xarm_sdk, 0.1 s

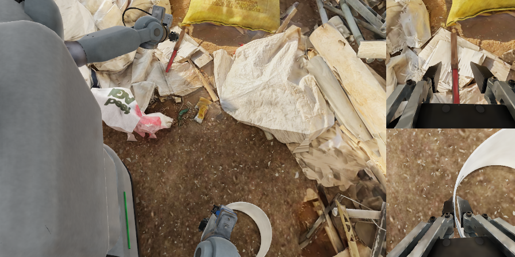R 293 -34 80, 14 42 -90, 82 -56 -13, 7. L 295 753 142, 33 62 -71, 88 -48 0, 50. Camera 196 -173 1008, 10 46 -88, 98 -21 0
right.set_servo_cartesian([293.4, -33.7, 79.7, -171.5, -24.6, 52.2])
right.set_gripper_position(63)
left.set_servo_cartesian([295.3, 752.9, 142.4, -179.6, -44.4, 61.3])
left.set_gripper_position(419)

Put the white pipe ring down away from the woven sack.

right.set_servo_cartesian([293.0, -33.9, 74.2, -171.8, -25.2, 51.9])
right.set_gripper_position(0)
left.set_servo_cartesian([295.3, 752.9, 142.4, -179.7, -44.4, 61.3])
left.set_gripper_position(425)
